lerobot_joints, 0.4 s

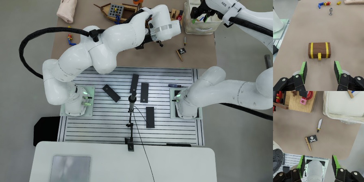R joints 50 -38 -35 -131 -21 96 16, 387 -380 253, 0 0 -100, 18 -98 0, 62. L joints -72 46 16 -74 19 68 -147, 352 19 63, 0 87 -50, 100 0 0, 63. Camera -240 -26 1003, 25 0 -97, 3 -100 1
{"right_j1.pos": 49.7, "right_j2.pos": -37.6, "right_j3.pos": -34.8, "right_j4.pos": -130.6, "right_j5.pos": -20.9, "right_j6.pos": 96.0, "right_j7.pos": 15.8, "right_grip.pos": 72, "left_j1.pos": -72.2, "left_j2.pos": 45.5, "left_j3.pos": 15.9, "left_j4.pos": -73.8, "left_j5.pos": 18.7, "left_j6.pos": 68.0, "left_j7.pos": -146.9, "left_grip.pos": 72}

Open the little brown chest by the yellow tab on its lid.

{"right_j1.pos": 49.7, "right_j2.pos": -37.6, "right_j3.pos": -34.8, "right_j4.pos": -130.6, "right_j5.pos": -20.9, "right_j6.pos": 96.0, "right_j7.pos": 15.8, "right_grip.pos": 72, "left_j1.pos": -72.3, "left_j2.pos": 44.3, "left_j3.pos": 16.1, "left_j4.pos": -78.0, "left_j5.pos": 18.3, "left_j6.pos": 70.7, "left_j7.pos": -148.0, "left_grip.pos": 32}
